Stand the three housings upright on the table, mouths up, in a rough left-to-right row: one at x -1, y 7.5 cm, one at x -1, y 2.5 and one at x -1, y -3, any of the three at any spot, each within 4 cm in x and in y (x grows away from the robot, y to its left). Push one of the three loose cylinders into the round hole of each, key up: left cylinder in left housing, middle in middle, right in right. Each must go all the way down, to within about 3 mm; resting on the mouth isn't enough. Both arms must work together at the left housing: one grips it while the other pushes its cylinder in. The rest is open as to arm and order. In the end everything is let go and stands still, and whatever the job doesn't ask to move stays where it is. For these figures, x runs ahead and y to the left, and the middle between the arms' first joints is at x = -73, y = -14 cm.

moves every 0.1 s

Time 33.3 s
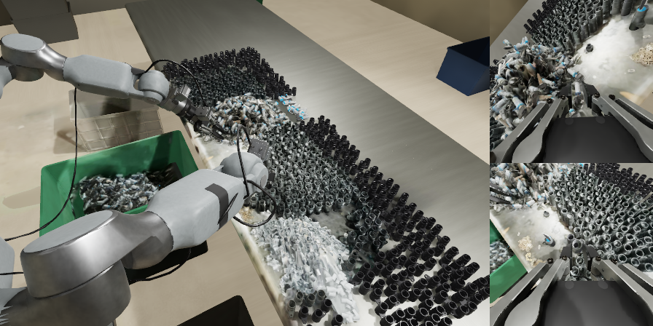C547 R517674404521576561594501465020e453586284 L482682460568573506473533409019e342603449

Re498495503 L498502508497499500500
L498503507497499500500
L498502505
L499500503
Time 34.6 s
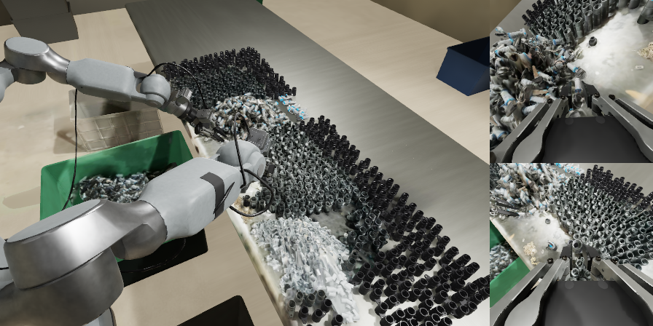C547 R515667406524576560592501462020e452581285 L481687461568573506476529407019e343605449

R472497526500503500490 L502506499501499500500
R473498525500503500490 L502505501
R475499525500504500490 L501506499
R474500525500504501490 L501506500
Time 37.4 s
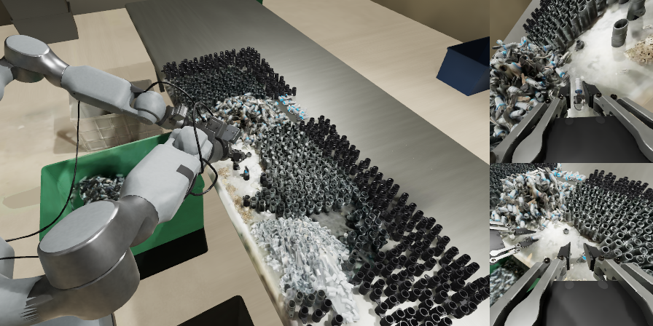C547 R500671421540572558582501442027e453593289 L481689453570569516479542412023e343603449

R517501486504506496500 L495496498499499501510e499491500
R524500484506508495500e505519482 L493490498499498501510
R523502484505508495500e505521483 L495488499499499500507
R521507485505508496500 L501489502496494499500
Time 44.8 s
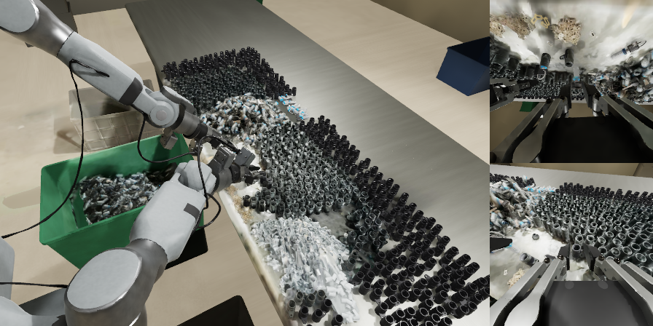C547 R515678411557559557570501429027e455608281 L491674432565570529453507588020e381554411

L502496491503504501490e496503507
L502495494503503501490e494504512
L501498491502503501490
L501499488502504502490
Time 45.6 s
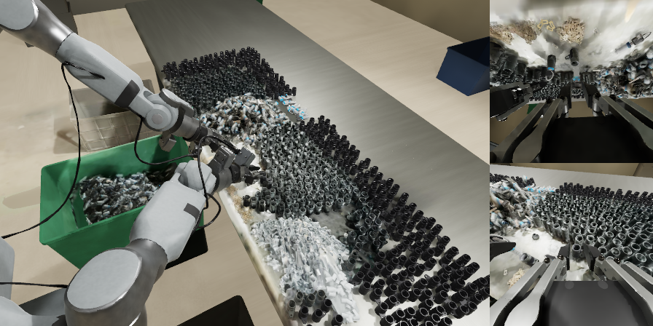C547 R515678411557559557570501429027e455608281 L492672427566570529459501591020e380556414

L501499498
hold
hold
L501498500
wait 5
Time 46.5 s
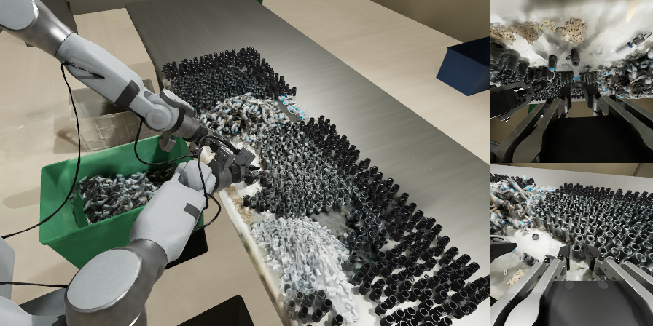C547 R515678411557559557570501429027e455608281 L492672427566570529460500592020e380556414

hold
L499503501
L498506502
L498512501
L498517500e503515510
L499514500e501514511
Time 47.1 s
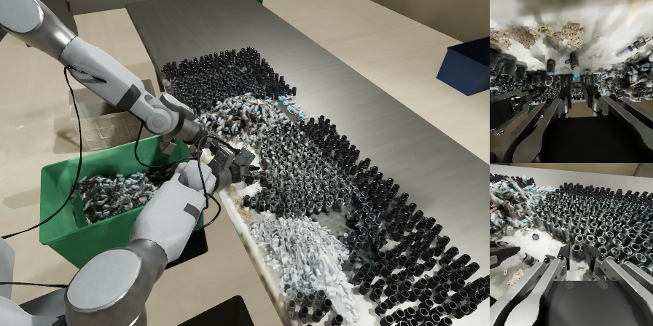C547 R515678411557559557570501429027e455608281 L492676428566570529460500592020e380559416

L500511499
L500510499
L499511500
L500510499e501511507
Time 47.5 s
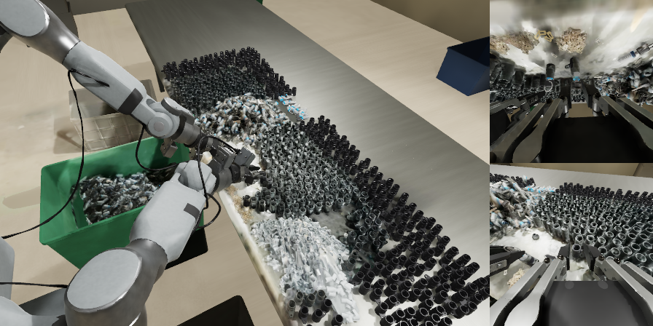C547 R515678411557559557570501429027e455608281 L492679428566570529460500591020e381561418

L500509499e500511508
L499510498
L499510499
L500507500
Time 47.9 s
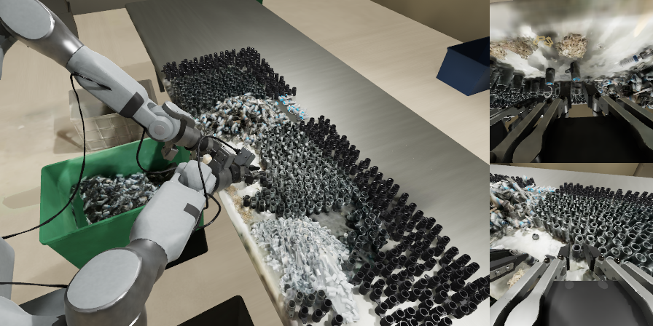C547 R515678411557559557570501429027e455608281 L492682428566570529460500591020e381564420

L500504499
L500502499
L500502499
L500502499
L500502499
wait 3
R502507502 L500501499500500501514
R505514504 L500501499500500501507
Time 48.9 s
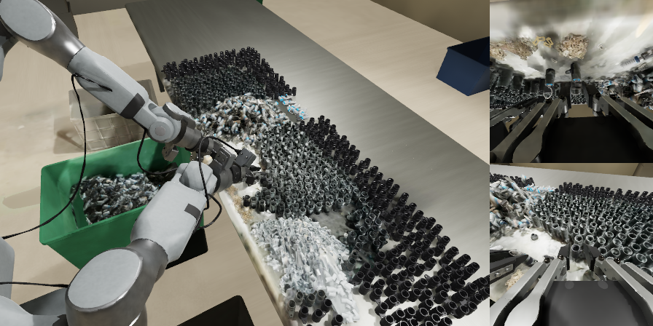C547 R516679412557559557570501429027e455609282 L492682428566570529460500592024e381565419

R503518504 L499501500500500500505
R502517502
R500510501 L492490498
R499504501 L486479494e482487508
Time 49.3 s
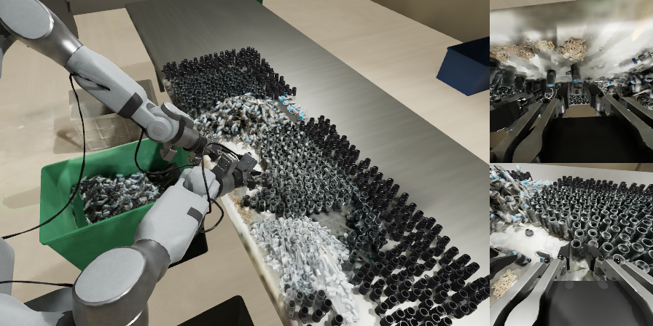C547 R517684412557559557570501429027e454612284 L490681427565570529460500591027e379564421

R499500502500499500473e500506499 L484477503494499499500e469489520
R499500502500499500473e500507498 L484482510486500499500
R499500501501500501481 L484487522482499499500
R500500500500500500481 L486489527481499500500
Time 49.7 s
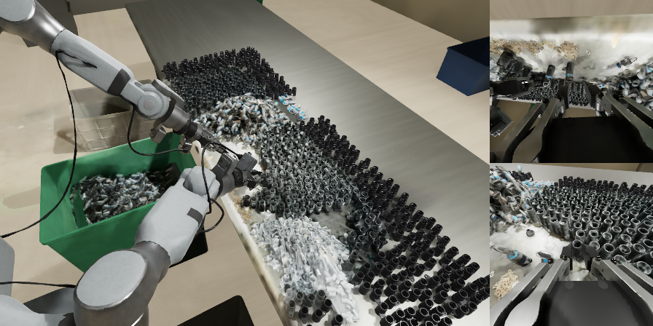C547 R517684412557559557570501429020e454612283 L483675431565575513460519590027e365562430

R500490500500500500481 L488491531482498501500
R500479500 L490489531484497502500
R500471501 L495492520477480500500
R500470502 L501494510469463498500
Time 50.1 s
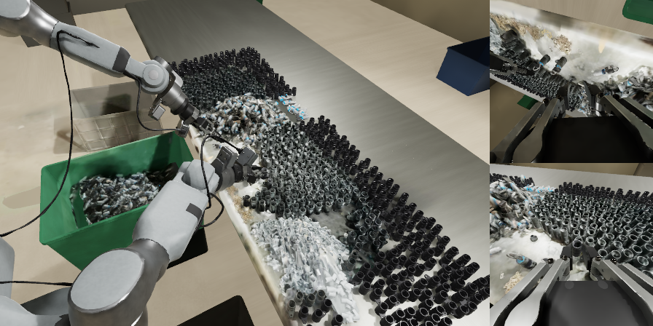C547 R517677412557559557570501429020e455610282 L479672439564577501443546568027e356566437

R499482502 L501499500467459499500
R500492501e500505497 L501500500467459499500
Re500508498 L501500499467459499500e486526515
L499501499466459500500e485528515
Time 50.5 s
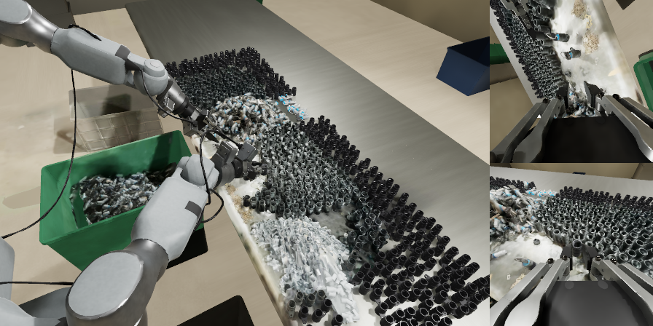C547 R517674412557559557570501429020e455609281 L480671440563577503423564494027e351575443

L500500496466459499500
L500499497467460499500
L501499496466460498500
L501499498466459498500
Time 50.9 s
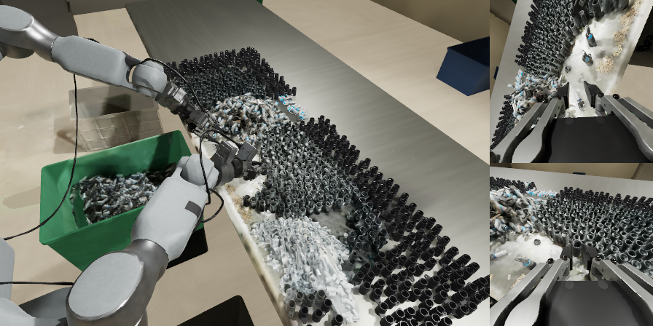C547 R517674412557559557570501429020e455610281 L481671441563578503451542424027e346584447

L495507507475474501505
L491515515484490503505
L489518524487493504500
L490515523489493503500
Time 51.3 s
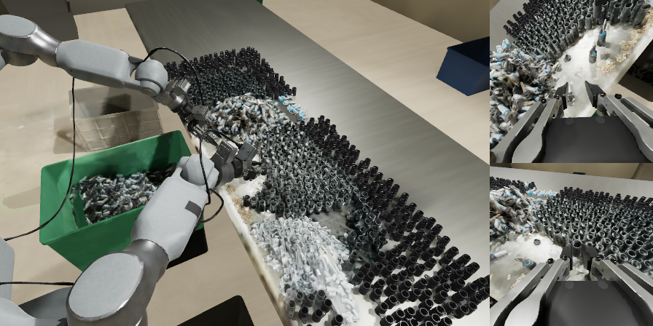C547 R517674412557559557570501429020e455610281 L477676446560580495466519408032e344590448

L492512519491494502500
L495508513493496502500
L496506510494497502500e505497499
L497505508495498502500e505495498
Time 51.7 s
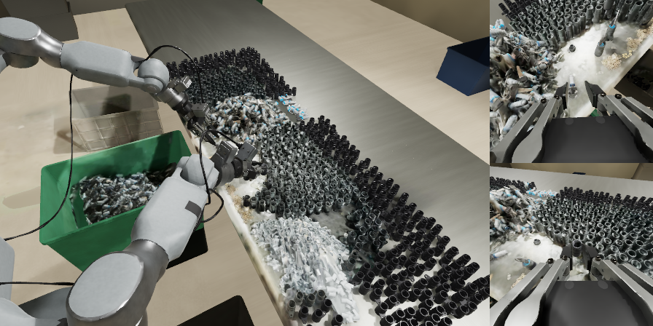C547 R517674412557559557570501429020e455610281 L475680451558581490471509405032e344592448

L496505509497498502500
L498503508497498501500
L498504505497498501500
Re500506499 L497505505497498501500
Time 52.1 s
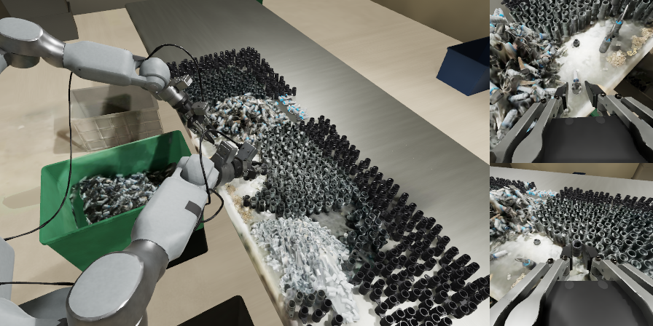C547 R517674412557559557570501429020e455610281 L474682454557582488474504404032e346591448

Re500506499 L497504504497499502500e505495498
L498503504498499502500e506493498
L500500504
L501498501
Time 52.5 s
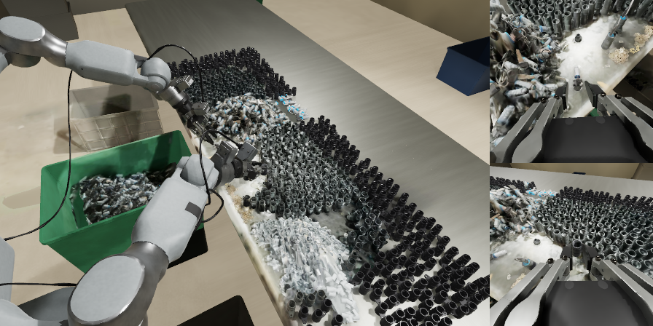C547 R517674412557559557570501429020e455611280 L473684456555583487475501403032e347590448

L501498500
L501497499
L501497499
L501498499
hold
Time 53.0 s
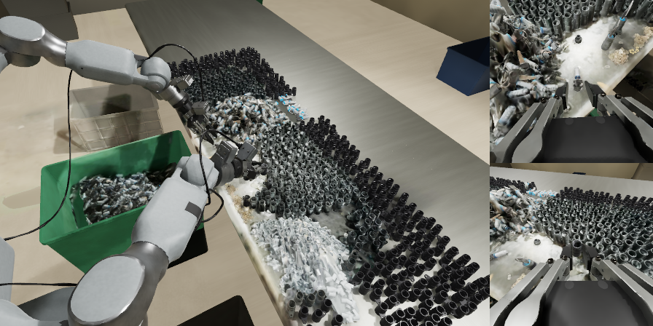C547 R517674412557559557570501429020e455611280 L473683456555582487475501403032e347590447

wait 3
R500487500 L502507497500499500500
R500473500 L504514495500498500500
R490469511501498500490 L503516495
R479477520501495500490 L502513496
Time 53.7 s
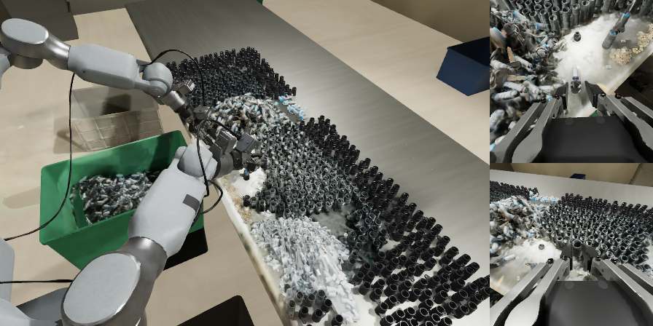C547 R517666413557559557571501429020e455608280 L474687454555582487477501403032e348592447

R476487520500494500490 L502508499500499500500
R476493521500494500490e498504509 L501507501
R474497524500494500490e498508511 L501507502
R470500526501494501490 L501507502e505497498
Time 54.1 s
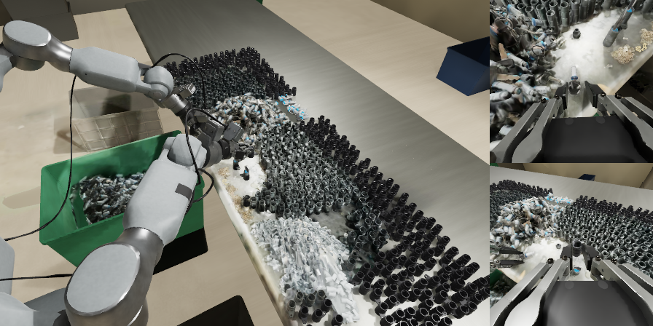C547 R505663423551559562577500436020e455608284 L475690453555582487477500403032e350593447

R471500525500493501490 L501505502e505495498
R472500524500493500490 L499503504
R474499524500494500490 L499502504
R474502523500494500490 L499502504501499500469
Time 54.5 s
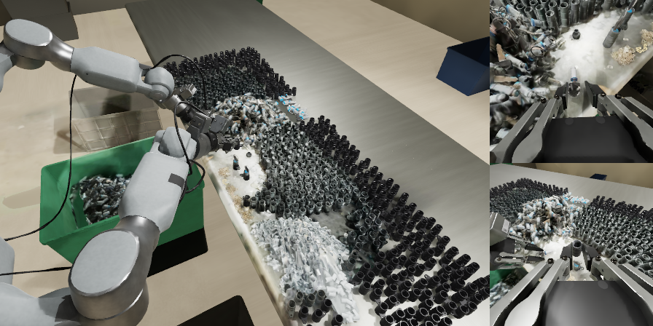C547 R493663433545559567583501444020e453609290 L475690453556582487477501403026e351592447

R473505524500493500490e496508514 L498503504501499500469
R476507521500493500490e496509513 L498502501500500500480
R485520513500497501490 L499502500500500500481
R496531505 L499502500500500500481e503495498
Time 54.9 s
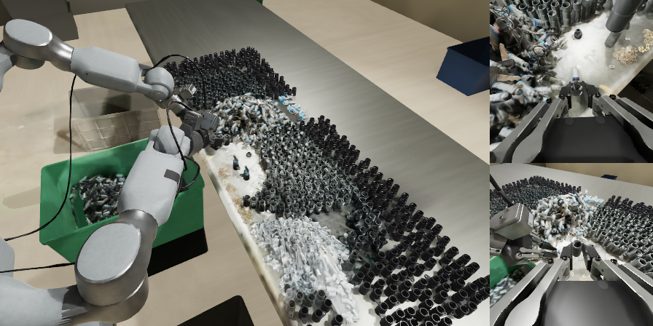C547 R486668440540559570586501450020e452613294 L475690454556582488478501403020e351591447

R498538501 L499502500500500500481e504494498
R499537500 L499491500501502500490
R499535500e495525502 L500480499501503498490
R500526499e495522500 L504468496502508492490
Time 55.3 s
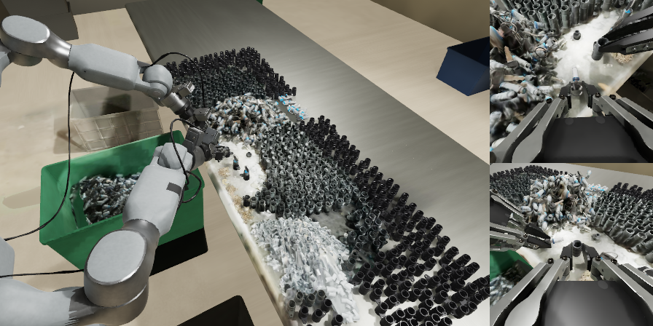C547 R486682440541559570586500449020e450620296 L475686454557581487474504404020e349589447

R499517500 L507462493503512487490
R499505502 L505465493502512487490
R499502502 L505468493502512488490
R499502501501500500514 L504479496516524488490
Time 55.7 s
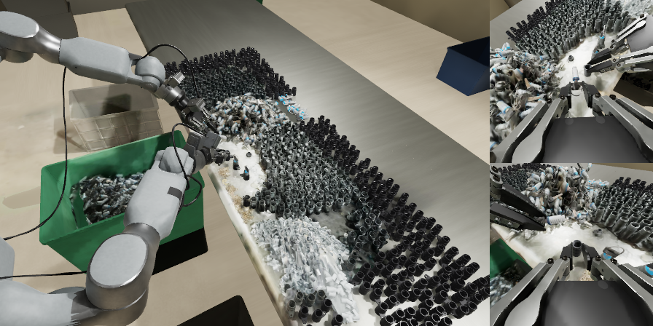C547 R486684440541559570586501449020e449623296 L476676452566572481460512409020e344587448

R499501501501500500513 L503490498530535488490
R499501500500499500510 L502495498534537489490e504496498
L502495499535537488490e502497499
R501502500507500496500 L503494498533537487490
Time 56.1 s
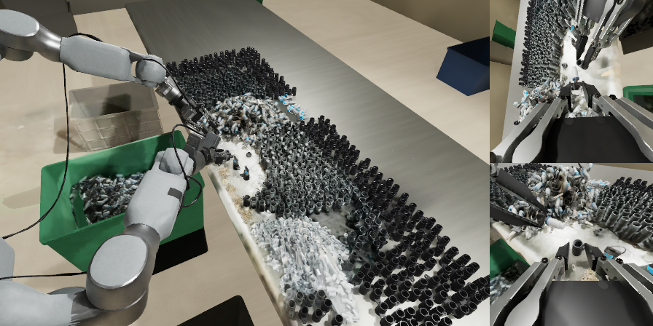C547 R486683440541556572586501450031e449625295 L475675451568571480427561469020e345586447

R501504501514500491500 L501495498534537489490
R496514498516500491500e493536486 L502494499534537489490
R494513499516499491500e489538489 L502493497534537488490
R496510499509499496500 L501496498534537489490e500499500
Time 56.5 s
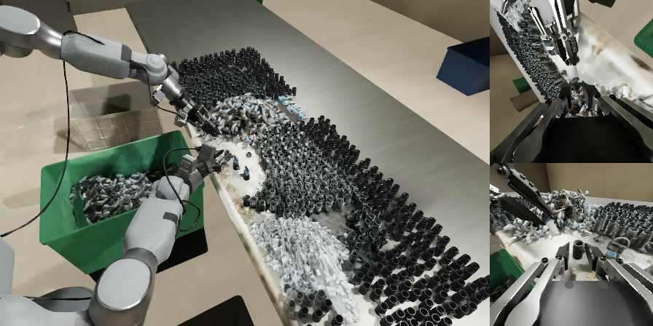C547 R485686440547534582587500450031e447635291 L475675451568570481442568544020e347583446

R500507498 L500496495533538490490e500500500
R502499500501500500469 L501495495534539489490
R501498500500500500469 L500497497536540489490
R501499500500500500480 L500497496537541488490
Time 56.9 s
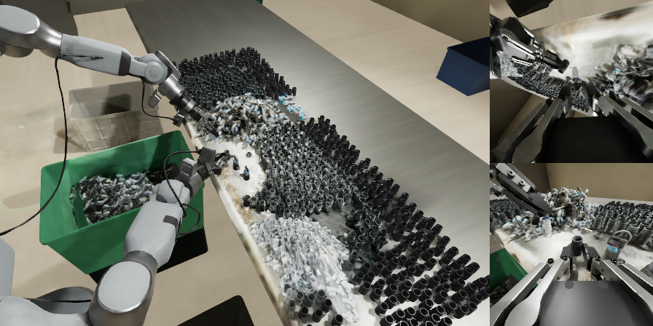C547 R485687440547533582587500450020e446636291 L475675452568570480482543589020e347583446

R500500500500500500481 L499497496537540489490
R500501500500500500481 L503496489522526491490
R500501500500500500481 L510494482506514494490
L511495481502510495490
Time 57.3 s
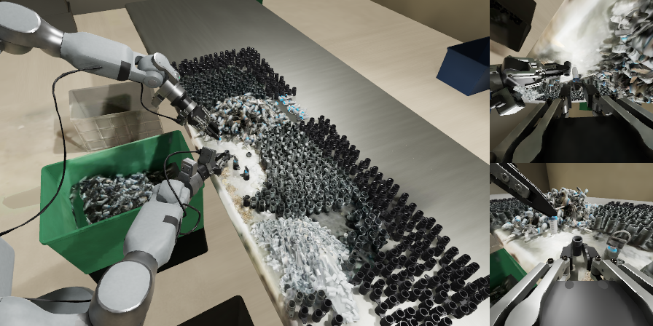C547 R486687440547533582587500450020e446637291 L477674447570567474528508596020e350580445

Re498506499 L511496486502508495490
Re497506499 L509496488502506496490
L507497492501504498490
L505496493501503498490
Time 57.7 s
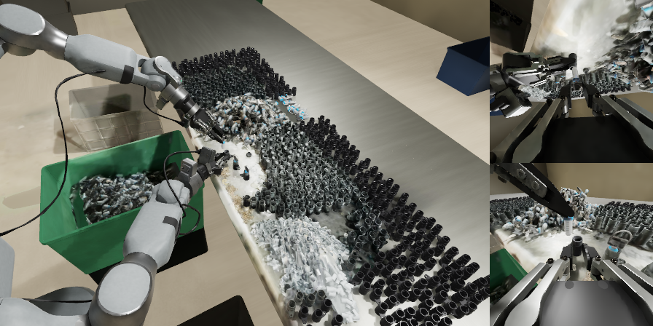C547 R485687440547533582587501450020e446638290 L481673442571563469538504593020e352581444

L505496495501503498490
L505497495500503498490
L505498495500502498490
L504498496501502499490
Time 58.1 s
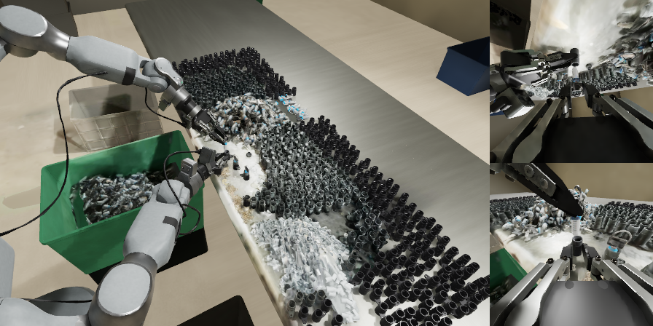C547 R486687440547533582587500450020e446638290 L482673440572561466542502591020e353582444

L505497495501502499490
L504497497
L501498500
L500498502
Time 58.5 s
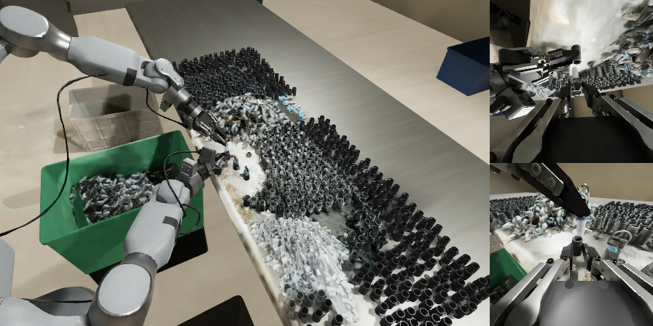C547 R486687440547533582587500450020e446638290 L484672438572561465544500590020e354582444

L501498502
L501498502
L500498501
hold
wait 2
